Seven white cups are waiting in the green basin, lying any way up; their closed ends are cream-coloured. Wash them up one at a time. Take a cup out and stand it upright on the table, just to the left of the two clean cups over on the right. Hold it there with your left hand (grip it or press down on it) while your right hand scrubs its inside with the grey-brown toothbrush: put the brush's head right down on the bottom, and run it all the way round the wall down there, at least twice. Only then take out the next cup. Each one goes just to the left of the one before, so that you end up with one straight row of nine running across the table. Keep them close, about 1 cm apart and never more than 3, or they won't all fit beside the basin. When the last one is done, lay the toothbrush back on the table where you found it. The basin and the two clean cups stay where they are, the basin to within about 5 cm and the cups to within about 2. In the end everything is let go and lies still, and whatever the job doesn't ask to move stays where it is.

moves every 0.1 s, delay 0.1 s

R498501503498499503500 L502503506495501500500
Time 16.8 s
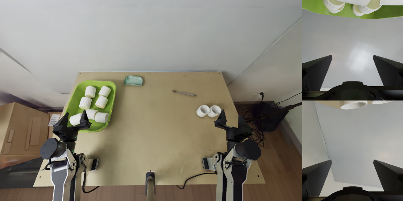C563 R609630299524504597404486524088 L407630299488508599401507488088

R496502506497497507500 L504504512491503500500
R491507514492495515494 L506508521484505500500
R487510521489493522494 L507512526479505499500
R484514527483492527491 L510517536471507500500
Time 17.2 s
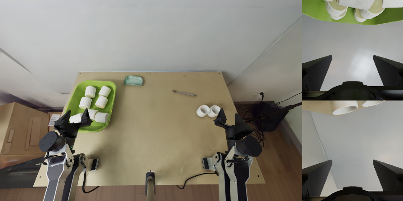C563 R606631302518511598406472520084 L408631304492520598401505491088

R483518530480492530494 L511521543466508502500
R482519532478494531492 L513525550460510503494
R482521533476497531494 L515528556455511505494
R481520533474499529491 L516530561452512506494
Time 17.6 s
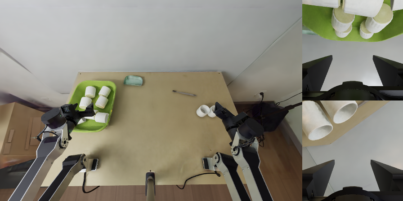C563 R599635312500535594422441522074 L412635315499551586400501499084

R481519532474500528494 L518532566449513507500
R481519532474503527492 L518533567448514508500
R482520532473505526494 L518534568448514509500
R481521532472506524491 L518534565450514509500
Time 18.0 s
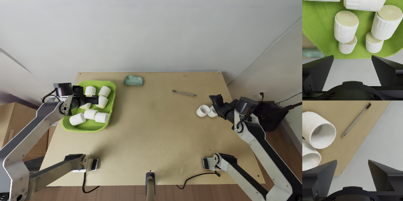C563 R591640322483560578451426546064 L415640329503581559400497509081

R482521532472507523494 L517534562452514508500
R482523532472509522492 L516533555457513507495
R482524532471511520494 L514531549462511507495
R482527532470512518492 L512528540468510505500
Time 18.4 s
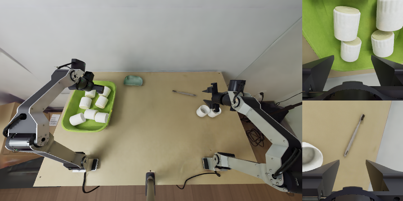C563 R584645333469576556482437576054 L418644342502596526402497520078

R482529532470512517495 L510525532474508504500
R483534531470513515493 L508522526479507504500
R483538530470514513495 L507519522484505503500
R485536525474512510495 L505514515490503502500
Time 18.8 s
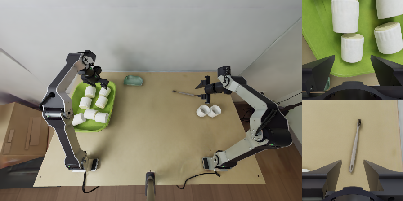C563 R577652344459585532510470595045 L421649351500600501404499528076

R488533521478510508500 L503510509496502501500
R492525515485506505500 L501506504
R495518510490504503500 L500502502
R497510505495502501500
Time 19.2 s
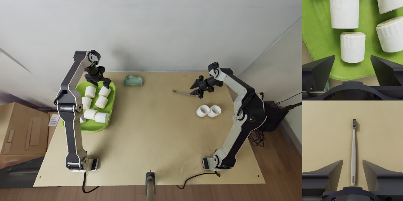C563 R573661350454587515524496597042 L422653354499600494405500530076

R498505503 L500499502
R499503501 L500499501
R500502501
R500502501
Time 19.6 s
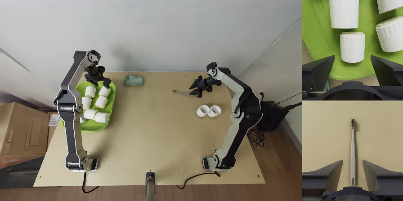C563 R572662351453587514525498597042 L422652354498600494405500530076

hold
hold
hold
hold
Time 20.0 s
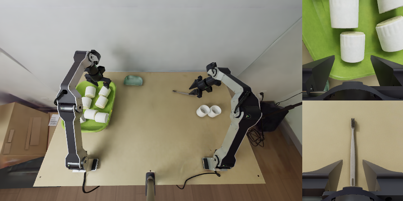C563 R572663351453587513525499597042 L422652354498600495405500530076

hold
R500505500500500500495 L500508500498500500500
R499510500500499500495 L500515500496500500500
R499517500499499500492 L500528499496500500500
R498522499499499500494 L500540497495500500500
R498522498499499500495 L500535494496500500500
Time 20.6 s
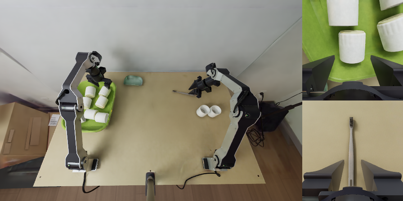C563 R572666352453587514525498597034 L422658355498600494405500530076

R499518497 L499526494497500500500
R500513498 L499513496
R500511499 L500505498
R500507499 L500501499500500500460
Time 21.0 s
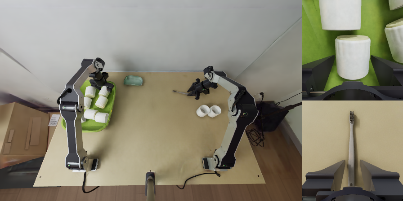C563 R572671352453587513525499597031 L422667354498600490405501530076

R500504498 L500501499500500500460
R500503498 L500501499499499500460
R500503498 L500500499499499500460
R500503498 L500500499500500500460
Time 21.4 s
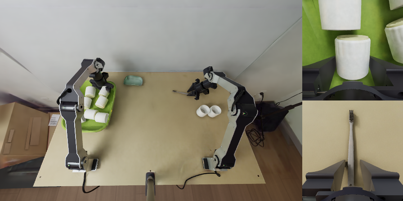C563 R572672352453587513525499597030 L422667354498600490405501530061

R500503498 L500499500500500500460
R500503498 L500493500
R500503498 L500488500
R500503498 L502471500502500500490
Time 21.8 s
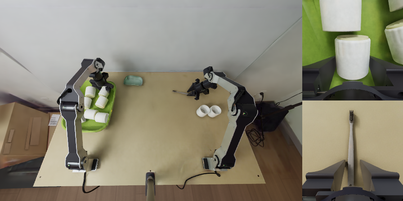C563 R571672353453587514525498597030 L422666353498599489405501530061

R500502498 L503457501503501500490
R500502498 L507451501506502500490
R500502499 L510453502509502500490
R500502499 L509466500507502499490
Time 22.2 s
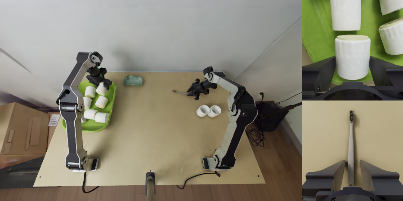C563 R571672352453587514525498597030 L423653353498600492405500532061

R500502499 L506475500505501499490
R500502499 L502487500
L500494500
L500497500
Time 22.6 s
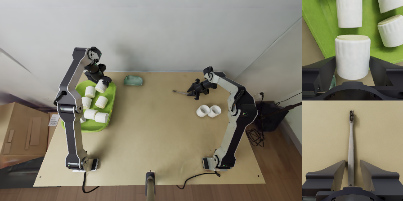C563 R571672352453587514525498597030 L425646352498600497406499533061

L500497500
L500497500
R500502499 L500498500
R500502499
hold
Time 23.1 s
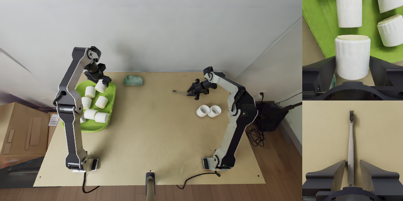C563 R571672352453587514525498597030 L425645352498600498406499533061

hold
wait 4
R500501500499500500470 L505495499501501500490
R500500501499500500470 L509489498503502500490
R501500502500500500483 L520485495506505500490
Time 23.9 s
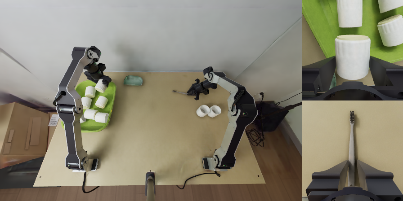C563 R571672352452587513524499597014 L426645352498600498406499534061

R501500501500500500490 L527483494508506500490
R501500501500501500490 L543485488512510498490
R501500501500501500490 L555488485516513497490
L567490479518515496490
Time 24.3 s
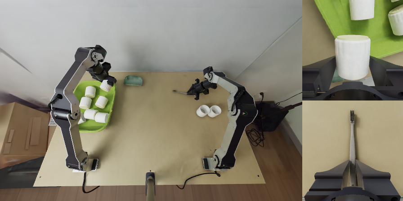C563 R571672352452587513524499597011 L439640351501599511409496542061

L572490476519516494490
R501492501 L573492476519516492490
R501484501 L572494477519515491490
R503466500505495497490 L572495478518515490490
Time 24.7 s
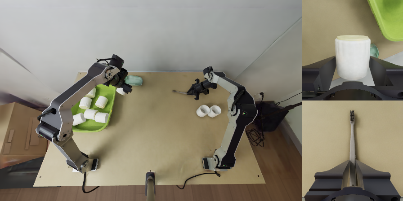C563 R571672352452587512524500597011 L467638343515593534419491558061

R505448503510489495490 L572496478517515489490
R508430505518481492490 L571498479516514488490
R512422506524475489490 L572499479515513487490
R513422502525473487490 L572500479514512486490
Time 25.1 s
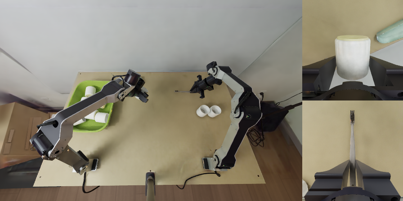C563 R574659349457590511504490599011 L495637335537579549430489571061

R513424501524473486490 L572501480513511486490
R513432499522472485490 L570504481512510485490
R513439498522472485490 L570506482511510485490
R512449496520472484490 L568509482509509485490
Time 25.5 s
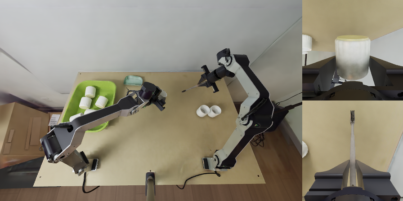C563 R580638348469593520460468586011 L523635328560558554439490579061

R512455494519472483490 L568511482508508485490
R512465492518472482490 L568512483508508485490
R512472490517472481490 L568513484508507484490
R512481487515472480490 L565516486507506484490
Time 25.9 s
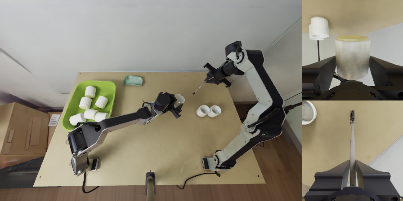C563 R586627346481594530422468554011 L548637321577537552447493584061

R512487486514472480490 L563519486506506485490
R511490486512474481490 L551527491504504488490
R510490487511477482490 L540531494503503490490
R507489490508485488490 L525540500502501494490
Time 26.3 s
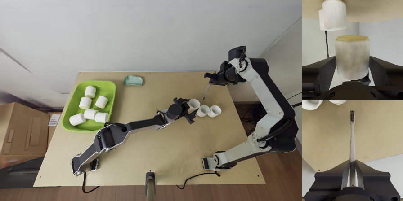C563 R592627342494593537402487515011 L570642315586517548452497588061

R504489493506491492490 L515546503502500496490
R502489497505496496490 L508544505
R500489499504499499490 L505539504500499499490
R499489500504499500490 L504526503
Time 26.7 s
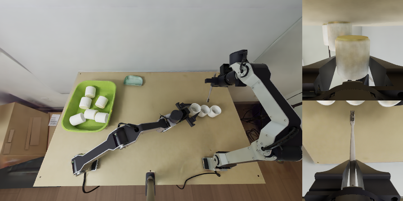C563 R594627339498592540400497504011 L575657316588513547453497588061

R499489501504499500490 L502516503
R499489501504499500490 L501506502
R499490500503500500490 L501502502
R499492500 L500501501
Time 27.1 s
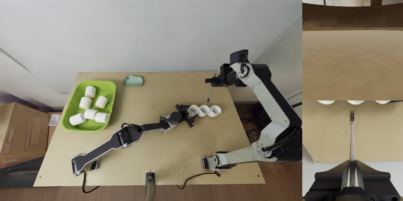C563 R594626339499591541400497503011 L576662316588512547453498588061

R499495500
R500497500
L500501502
hold
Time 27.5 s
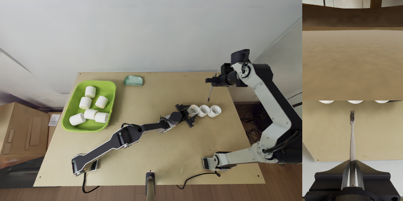C563 R594625339498591542400497503011 L576662316587511547453498588061

hold
hold
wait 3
R496502497500503500490
R491504494499506500490
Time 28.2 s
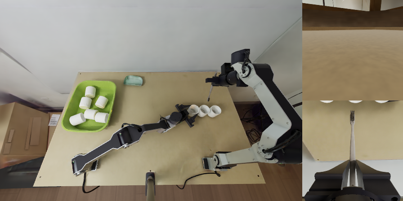C563 R594625339499590543400497504011 L576662316587511548452498588061

R480507486499511500490
R472512479499516500490
R470516478500515499490
R474518480501513499490
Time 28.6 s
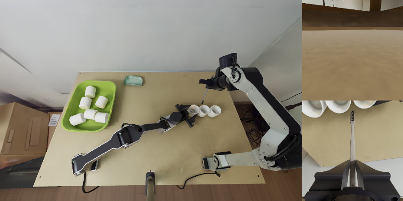C563 R585627334506591542403496523011 L576662316587511548452498588061

R485523486500507499490
R493527490
R499529491
R499529489
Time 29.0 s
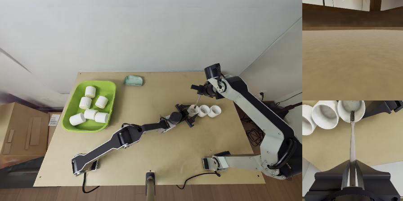C563 R579635330510590542405496531011 L576662316587511548452498588061

R498527488
R499526488
R499522489
R500518491
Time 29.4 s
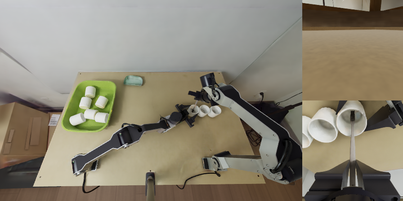C563 R578645326510590542405496531011 L576662316587511548452498588061

R500510494500501499520
R501505497500501499520
R501502499500500500515
R501502499
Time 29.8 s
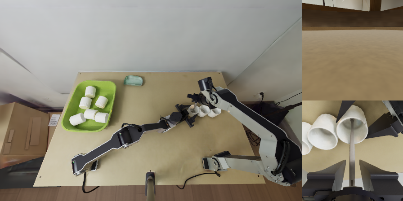C563 R578648325511590542405497531029 L576662316587511548452498588061

R501502499
R501502499
hold
R501501501497500501500
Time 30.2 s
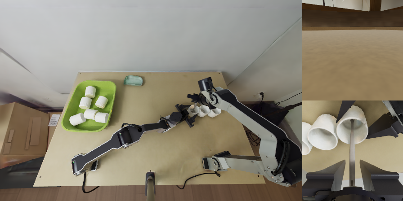C563 R578648325511590542405497531030 L576662316587511548452498588061

R501501502494500501500
R501503504486500504500
R501505508480500506500
R503508510481500506500
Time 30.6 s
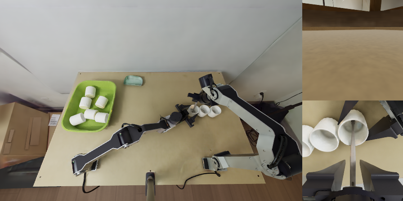C563 R578648324507595531405497531030 L576662316587511548452498588061

R502513510484500505500
R501515507490501503500
R500514505495500501500
R499509501498500500470
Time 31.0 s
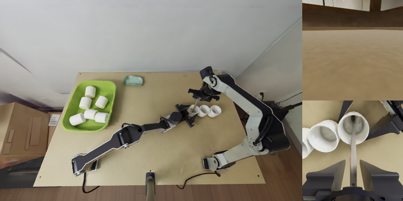C563 R579651327502599514405498532030 L576662316587511548452498588061

R499504501499500500470
R499502501500500501483
R500502500500500501491
R499502501500500500491
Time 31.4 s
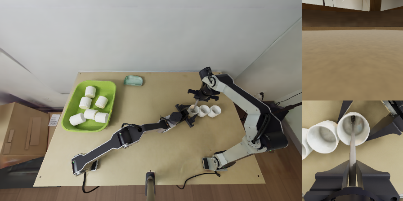C563 R579652327502599514405498532010 L576662316587511548452498588061

R499501501500500500491
R500495503
R502490506502500500491
R500483500511499496491
R499477494521499493491
R494474486527488498491
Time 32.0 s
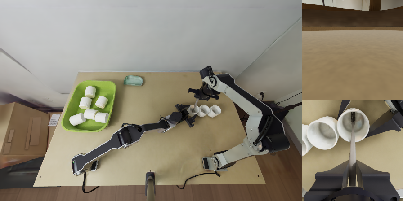C563 R579650329505597522405498532010 L576662317587511548452498588061

R491475479526478504491
R493481477523472506491
R494486479522469506491
R495492481521470503491
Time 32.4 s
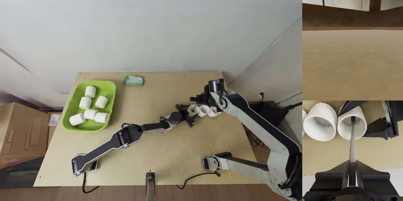C563 R575643324488585551401488496010 L576662317587511548452498588061

R496495482522472501491
R496498485519478500491
R499502488515485499491
R499506493508492499491
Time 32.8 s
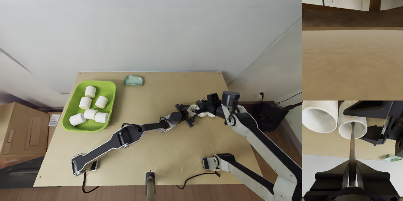C563 R574642319466569564409494458010 L576662317587511548452498588061

R501510496503498499491
R500507498
R500504498
R500502498
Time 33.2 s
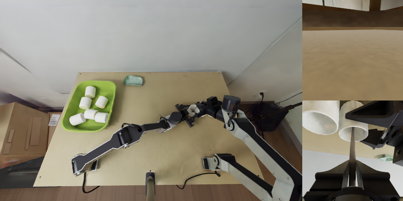C563 R574644319464566566411497454010 L576662317587511548452498588061

R500502498
R501502498
R500502498
R500502499
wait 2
R502499498498500498491
R504497497497500496491
R509498501500500492491
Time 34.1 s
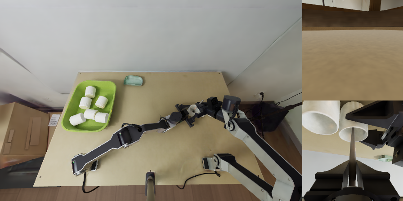C563 R574644318464567565411498454010 L576662317587511548452498588061

R512498506505500489491
R505497510509500496491
R497496512511500503491
R491496510509499508491
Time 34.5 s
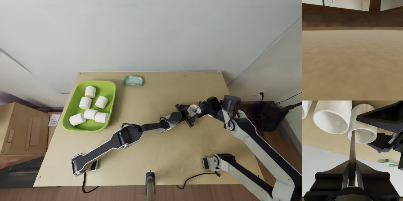C563 R577644320470566569412508454010 L576662317587511548452498588061

R488496508506499511491
R487498503501500512491
R488500498497500512491
R489499493494499509491
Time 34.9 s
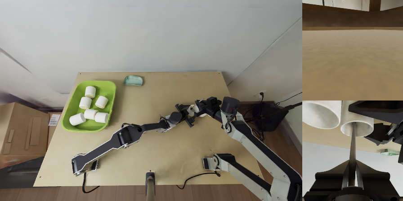C563 R573644322462557573411498455010 L576662317587511548452498588061

R491499491491499507491
R495500488489499503491
R498499487488498500491
R503500488489498496491
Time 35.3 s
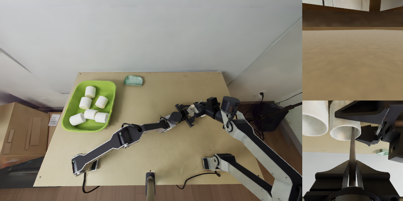C563 R571644318458563565412487455010 L576662317587511548452498588061

R507500490491498493491
R511499495495499491491
R513499499498500489491
R513498506503501489491
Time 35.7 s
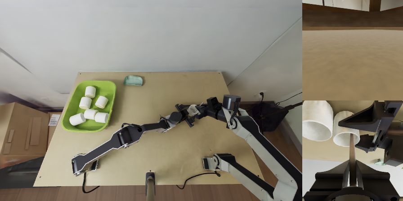C563 R573645314463573557412492453010 L576662317587511548452498588061

R511498510507501491491
R506497513510500495491
R503497514512499497491
R499496514512499501491
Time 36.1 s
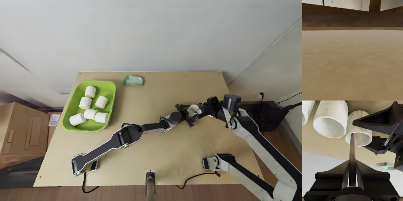C563 R577645317471571564411505454010 L576662317587511548452498588061

R495496513512499505491
R491496511509500509491
R490496508507500511491
R488497503502500511491
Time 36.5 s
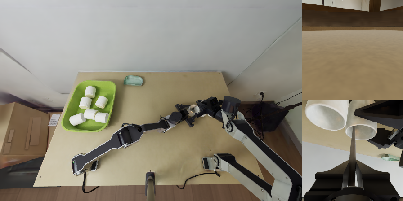C563 R574644321466560572411505454010 L576662317587511548452498588061

R488498499498500511491
R489498494494499509491
R491499491491499508491
R495499489489499504491
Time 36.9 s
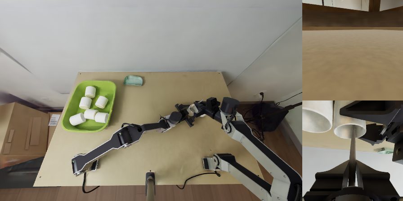C563 R571644320459559570411492455010 L576662317587511548452498588061

R498500487488498500491
R504500488489498496491
R508499490491498493491
R511499495495500490491
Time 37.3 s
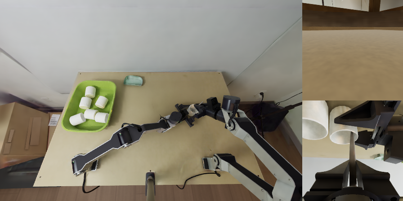C563 R571645315459569560412487454010 L576662317587511548452498588061

R512499500498501489491
R512498506503500490491
R511498509507500491491
R507497513511500494491
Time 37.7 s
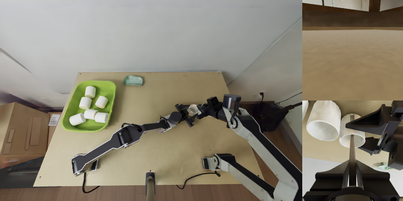C563 R576645315468575559411499454010 L576662317587511548452498588061

R503496514512500497491
R498496513512499501491
R495496513512499505491
R491496511510499509491
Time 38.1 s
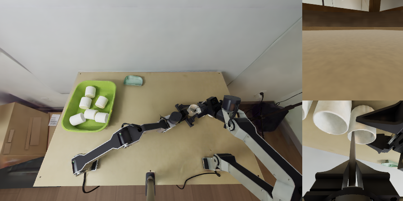C563 R576644320469564570412508453010 L576662317587511548452498588061

R489496508507500511491
R489497503502500511491
R488497499498500511491
R489498495494499510491
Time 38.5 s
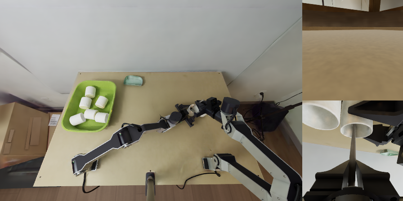C563 R573644321462557573411499455010 L576662317587511548452498588061

R490499491491499507491
R496499489489499503491
R498499487488498500491
R505495493493498495491
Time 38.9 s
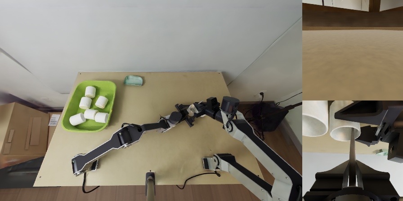C563 R570645318458563565412487455010 L576662317587511548452498588061

R509492499498499491491
R509482505503500493491
R505474508506501496491
R502460509507501499491
